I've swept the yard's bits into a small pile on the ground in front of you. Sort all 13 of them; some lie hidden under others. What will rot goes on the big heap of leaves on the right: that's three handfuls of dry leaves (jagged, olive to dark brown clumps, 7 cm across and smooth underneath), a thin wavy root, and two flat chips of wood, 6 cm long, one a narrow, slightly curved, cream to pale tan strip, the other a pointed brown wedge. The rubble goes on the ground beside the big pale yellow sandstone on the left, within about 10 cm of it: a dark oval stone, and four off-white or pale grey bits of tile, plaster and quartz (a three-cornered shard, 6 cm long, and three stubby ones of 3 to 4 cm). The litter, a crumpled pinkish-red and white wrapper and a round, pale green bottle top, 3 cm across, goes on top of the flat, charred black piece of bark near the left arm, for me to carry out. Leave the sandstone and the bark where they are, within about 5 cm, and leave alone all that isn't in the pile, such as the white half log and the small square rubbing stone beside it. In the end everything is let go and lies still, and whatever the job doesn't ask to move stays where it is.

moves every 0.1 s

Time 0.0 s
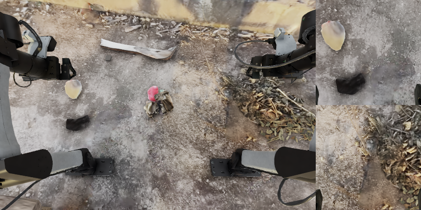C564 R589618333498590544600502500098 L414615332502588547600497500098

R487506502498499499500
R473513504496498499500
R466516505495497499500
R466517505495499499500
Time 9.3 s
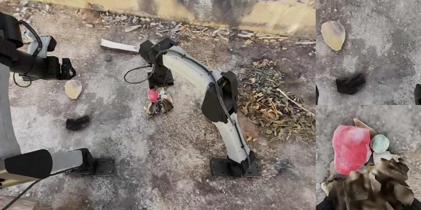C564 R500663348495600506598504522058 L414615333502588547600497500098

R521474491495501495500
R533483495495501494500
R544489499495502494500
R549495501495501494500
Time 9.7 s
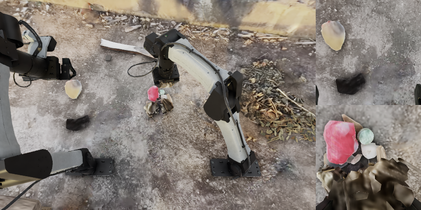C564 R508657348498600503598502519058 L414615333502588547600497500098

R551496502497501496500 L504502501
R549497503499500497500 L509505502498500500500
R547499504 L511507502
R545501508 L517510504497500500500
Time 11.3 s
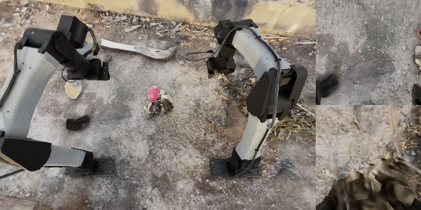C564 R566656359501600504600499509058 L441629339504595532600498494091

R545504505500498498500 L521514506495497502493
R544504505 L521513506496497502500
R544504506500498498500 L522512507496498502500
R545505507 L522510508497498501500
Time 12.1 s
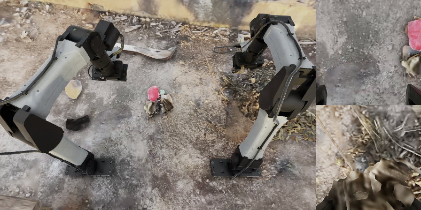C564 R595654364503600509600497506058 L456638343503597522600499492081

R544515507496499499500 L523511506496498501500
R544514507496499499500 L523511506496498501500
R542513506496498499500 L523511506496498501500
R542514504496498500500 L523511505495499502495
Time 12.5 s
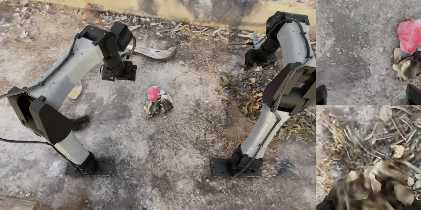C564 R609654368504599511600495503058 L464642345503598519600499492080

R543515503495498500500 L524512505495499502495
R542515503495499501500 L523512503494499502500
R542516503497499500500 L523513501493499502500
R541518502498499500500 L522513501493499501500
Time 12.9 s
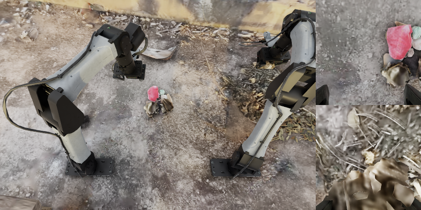C564 R624654370507599513600493501058 L473646349503599516600499491077

R540518502499499499500 L522514500493499501500
R538526504 L523515498492499501500
R534535505 L524515498491499502500
R529541505497498501500 L523514497491499502500
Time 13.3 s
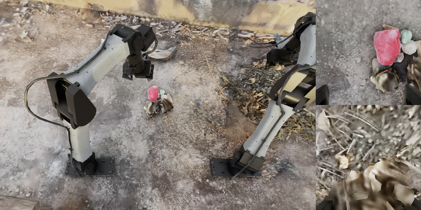C564 R636658371509599514600491500058 L481650351503599512600498490077

R520535505498498501500 L514511495492499502500
R511533504497498502500 L510510493493499502500
R505533503496498503500 L509509493493499502500
R503538501494498504500 L512509495493499502500
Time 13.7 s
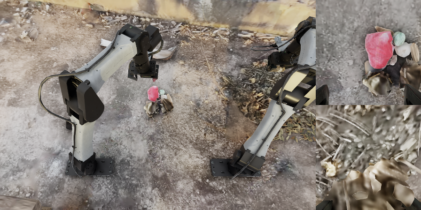C564 R640663372509599514600491501058 L485652353503599510600498490077

R502537500494499504500 L510510493493500502500
R502532499495499504500 L508510492493500502500
R502526499496499503500 L506508491493500503500
R501525498496499503500 L507507493494499502500
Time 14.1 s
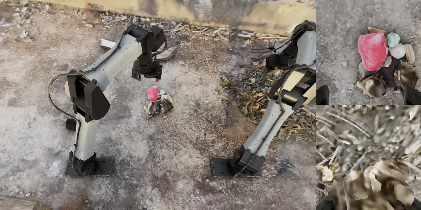C564 R640666373508599512600492502058 L489654353503600508599497490077

R501527498495500504500 L507508493494499502500
R500528497495500504500 L505509492493499503500
R500529497495500504500 L504508492494500503500
R500527496496500504500 L504508492494500503500
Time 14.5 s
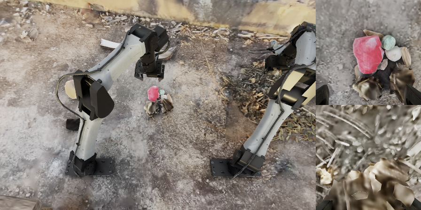C564 R641668373508599511600492502058 L491655354503600507599498490077

R500525496496500503500 L502507490494500503500
R500523496496500503500 L501506491495499502500
R500519497497500503500 L499506491495499502500
R500517497497500503500 L498505491495499503500
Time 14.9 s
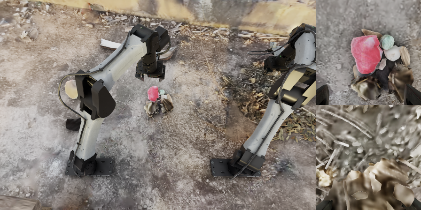C564 R640670373507599510600493502058 L492655354503600506599497490077

R500517497497500503500 L498505491495499503500
R500517497497500503500 L498505491495499503500
R500517497497500503500 L499505493496500502500
R499516497497499503500 L500503495497500501500
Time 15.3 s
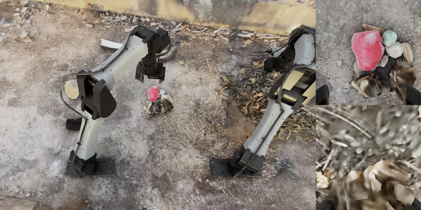C564 R641672373506599509600494502058 L491656352501600503600499490077

R499511498498499502500 L500501497
R499504499
R499498501
R500497501
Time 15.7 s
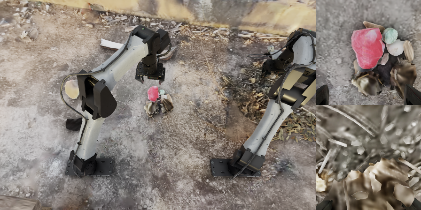C564 R640675372504600507600496502058 L491657351501600501600499490077

R500496501
R500496500
R500496500
R500497500
R500497500
R500497500
R500497500
R500497500500500499540 L501515501500501500500
R500497500500500499540 L501530502500502501500
R500497500500500499524 L501535501
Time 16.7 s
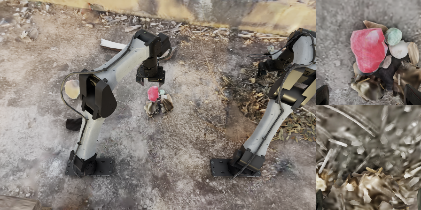C564 R640675372504600507600496502097 L491663351499600498600501490077

R500497500 L502534503501503500500
R500497500 L505533506503503498500
R500497500 L504536506503503498500
R500487501502500498500 L503533505503503498500
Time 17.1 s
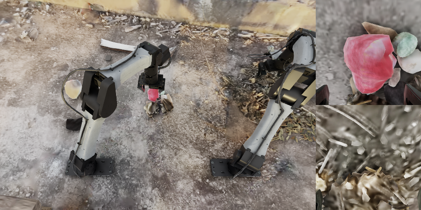C564 R640675372504600507600496502098 L491674350497600497599502489077

R501477500504500497500 L504530506504503497500
R501464500506501496500 L504521506503502497500
R501456500508501495500 L503515505503502498500
R501457501508500495500 L502509504502502498500
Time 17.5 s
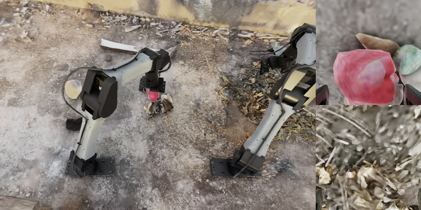C564 R641667372507599513600493502098 L492681352500600500599500489077

R501463500507500496500 L500510501
R500476500504500497500 L498508499
R500481500503500498500 L498507499
R500481501503500498500 L497506498
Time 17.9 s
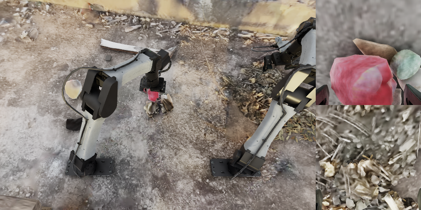C564 R641661372509598516600491502098 L492682352501600501599499489077

R501479501504501497500 L496507497
R501481501504500497500 L496507497
R501482500504501498500 L496506497499502501494
R501482500504501498500 L497504498499501501494
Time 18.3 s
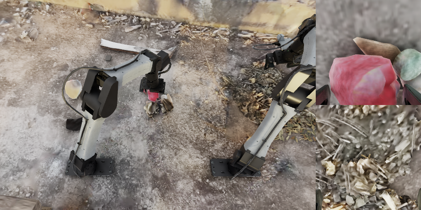C564 R641658372510598518599489502098 L492683352500600500599500488073

R501483501503500498500 L498502500500501501488
R500482501504500498500 L499501500500500500488
R501484501503500498500 L499500500500500500488
R500488501503500498500 L499500500500500500488
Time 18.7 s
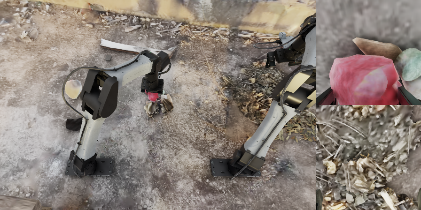C564 R641656372511597519599489502098 L492684352500600500599500487057

R500490501 L499499500500500500488
R500491501 L499499500500500500488
R501492501 L500499500500500500488
R501493502 L500499500500500500494
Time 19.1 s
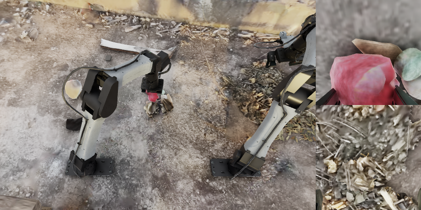C564 R641654372511597520599488501098 L492684352500600500599500487051

R501495502 L500499500500500500494
R501497501 L499500500500500500494
R501498501 L500500500500500500504
hold
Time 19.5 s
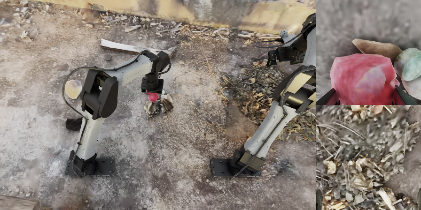C564 R641653373512597522599487501098 L492684352500600500599500487051

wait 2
R491501497499503501500 L500485500
R481501495499505502500 L500470500
R477502493499506502500 L500462500
R467499494500507502500 L494455498
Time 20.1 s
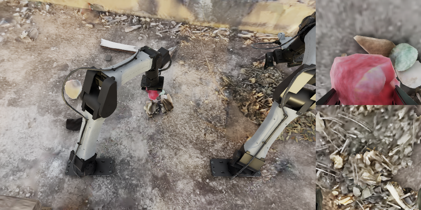C564 R636654370511598519599489498098 L492678352500600500599500487051

R462499494501509502500 L486455493
R459501493501511503500 L481452489
R458502493501513503500 L472455488
R459503493501514503500 L464461488503498498500
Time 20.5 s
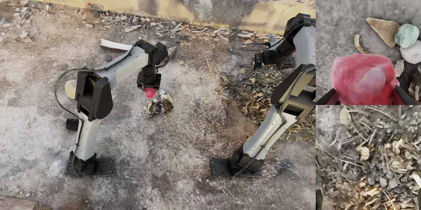C564 R622654366510598518599492491098 L487669348498600498599501486051

R460504492501514503500 L458471485502498499500
R459504491500514503500 L458481486
R459504490500515503500 L460488487503500498500
R459504490500515503500 L462490488504501498500
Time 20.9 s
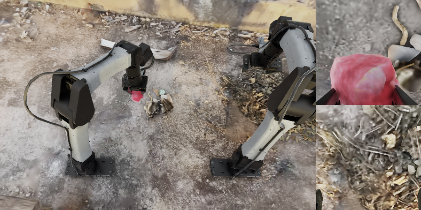C564 R608654363509598516598494481098 L472666341497600495599502488051

R459505489499515503500 L462488490505501497500
R459505488499515503500 L463487492506501497500
R460506488498515503500 L463488492505501497500
R459506487498515503500 L463489491505501497500
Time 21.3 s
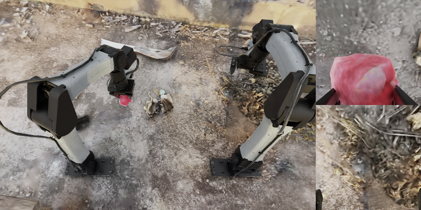C564 R594655359508599515595497470098 L459665336498600496599501489051

R459506487498515503500 L462491490505501498500
R460506485498515503500 L462491489504501498500
R460506485497516503500 L462491489504501498500
R460506485497516502500 L462491489504502498500
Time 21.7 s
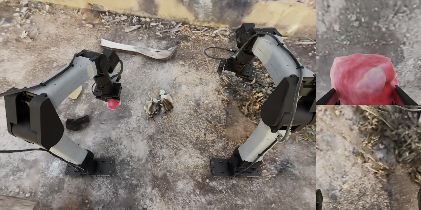C564 R580656356506599514592500460098 L445664331499600496600501491051

R460506485497516502500 L461492488504502499500
R459507482496516502500 L461492487504502499500
R460507481495516502500 L461493487504503500500
R462507481495516501500 L461493487504503500500
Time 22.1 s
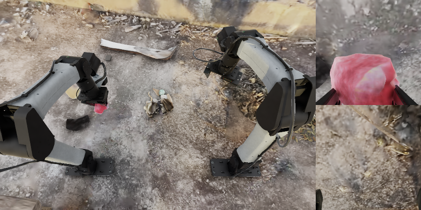C564 R566656353504599512587503450098 L432663326500600497600500492051

R462507480495516501500 L461494487503503500500
R461508480495516501500 L460494486503503500500
R462508480494516501500 L460494485503503500500
R462509480494516501500 L460494484502504500500
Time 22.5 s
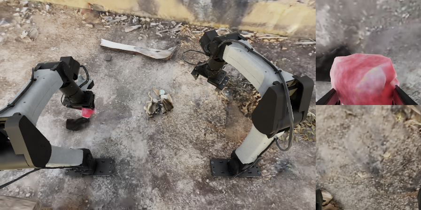C564 R552657348503599511581504441098 L418663321500600498600499493051

R461509481493516501500 L460494483502504501500
R461510482493516501500 L461495483501505501500
R459511484493516500500 L462498481501505501500
R459513484493516500500 L462500482501505501500
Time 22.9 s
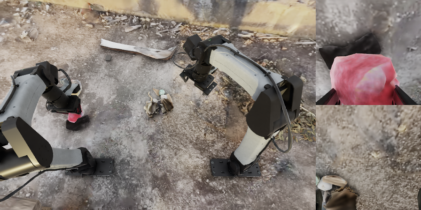C564 R540657344501599510574506433098 L407662317501600499600499494051

R459513484492516500500 L463502482501505501500
R459513483492516500500 L471514488502505501500
R459513484492516499500 L478525493503505502500
R461513483492515499500 L484532497503505502500
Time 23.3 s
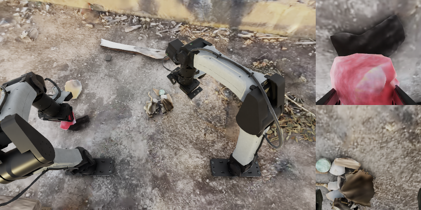C564 R524658340499600508565507424098 L397669309503600496600497493051

R475513486493512498500 L486522503504503502500
R480513487493511497500 L488515508504502503500
R483512489493510497500 L491510510504502503500
R481512489493509497500 L494510507503501502500
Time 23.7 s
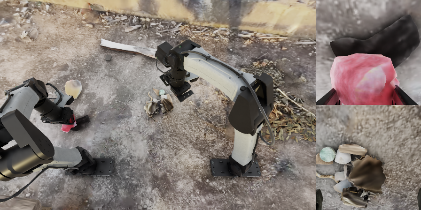C564 R516658338498600506558507419098 L395675309502600498600498490051

R482514488493507497500 L496510505
R487514488493506496500 L496508504
R490513490493506496500 L496506504
R492512491493505496500 L496505503
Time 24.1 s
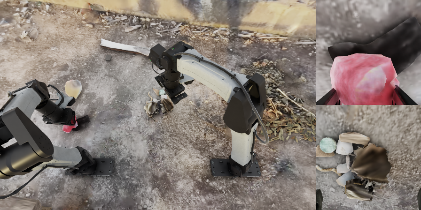C564 R510658336497600505554506416098 L395677310501600498599498490051

R494512491494504495500 L497504503
R494513491494504495500 L497504502
R494514490494503495500 L497504502
R495514491494503495500 L497504502
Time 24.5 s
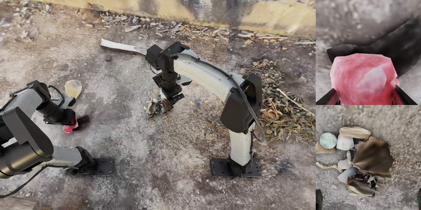C564 R508658336497600505551506414098 L395679310501600499599499490051

R497513492494502495500 L497503502
R500513493494502495500 L497503502
R501513494494501495500 L497503502
R502513494494501495500 L497503502
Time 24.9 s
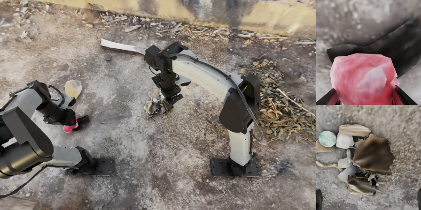C564 R507659335497600504550505414098 L395679310501600499599499490051

R502513494494501495500 L497503502
R502511494495501496500 L498503502
R501506495497500497500 L498503501
R501501497 L498503501
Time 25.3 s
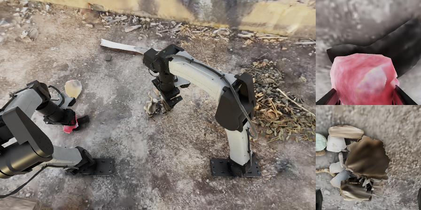C564 R507662334501600499550499413098 L395679310501600499599499490051

L498503501
L498503501
L498503501
L498503501
L498503501
L498503501
L498503501
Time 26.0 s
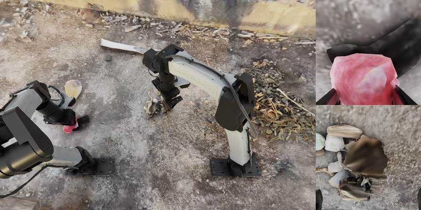C564 R507662333501600499550499413098 L395679310501600499599498490051

R501515501501502501500 L498503501501499501524
R502530502501504501500 L498503501501499501524
R503535501501504500500 L498501502501499501515
R500534504503504502500 L498496502
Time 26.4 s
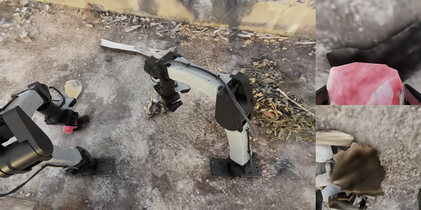C564 R509671332504600497548495412098 L394680310501600500599499490074

R497533508504504504500 L499495501
R498530507504503503500 L499485501
R498525507504502503500 L500475500
R497516507503501503500 L500463501
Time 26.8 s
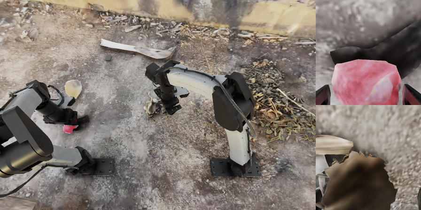C564 R508679332502600499547498412098 L394677311501600500599499490074

R499512505502501502500 L501459499
R500509504 L503462496
R502509501 L504469493
R503509500 L505479493497500499500
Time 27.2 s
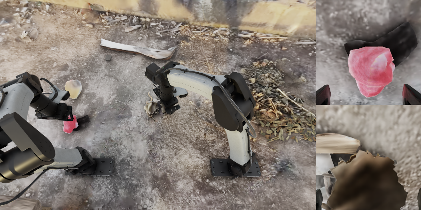C564 R507680334499600501547501412098 L393667312500600501599501490074

R504509499500501499494 L504481494
R504508499499501499494 L504481495
R504508499499501499488 L503481497
R504507500499501499488 L503482497
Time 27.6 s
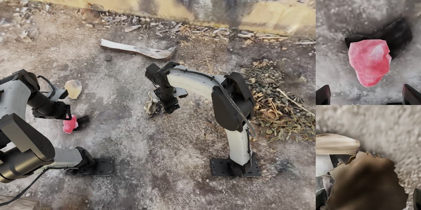C564 R507681334500600501546501411085 L393664311500600499599500490074

R503506499499501499488 L503483497
R502504499500500499488 L503483498
R503504498499500499488 L503483498
R505504496498500498488 L503485498
